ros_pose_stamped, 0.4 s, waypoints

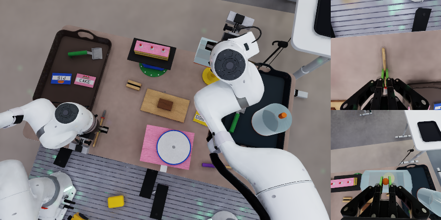R 669 -192 292, 57 -7 -82, -11 -99 0, 21. L 303 258 15, 0 0 -100, 3 100 0, 7. Camera 232 -73 1048, 21 5 -98, 22 -98 0
right_pose: {position: {x: 0.6692, y: -0.1919, z: 0.2920}, orientation: {x: 0.952, y: -0.054, z: 0.300, w: 0.018}}
right_gripper: {position: 0.0213}
left_pose: {position: {x: 0.3030, y: 0.2583, z: 0.0146}, orientation: {x: -0.016, y: -1.000, z: 0.000, w: 0.002}}
left_gripper: {position: 0.0072}

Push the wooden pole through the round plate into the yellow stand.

right_pose: {position: {x: 0.6770, y: -0.0472, z: 0.2915}, orientation: {x: 0.954, y: -0.035, z: 0.298, w: 0.009}}
right_gripper: {position: 0.0000}
left_pose: {position: {x: 0.3028, y: 0.2587, z: 0.0746}, orientation: {x: -0.015, y: -1.000, z: 0.000, w: 0.002}}
left_gripper: {position: 0.0002}
